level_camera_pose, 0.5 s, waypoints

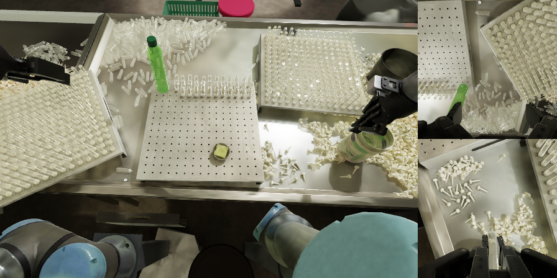R 448 521 290, -10 99 2, 37 2 93, 14. L -347 336 304, 3 88 48, -100 2 4, 87. Camera 747, 1 90 43, 100 -1 0
R612630322490599502537502593014 L413584326503588548400502504087

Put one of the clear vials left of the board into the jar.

R642634326499600500538501593000 L413584326503588548400502504088
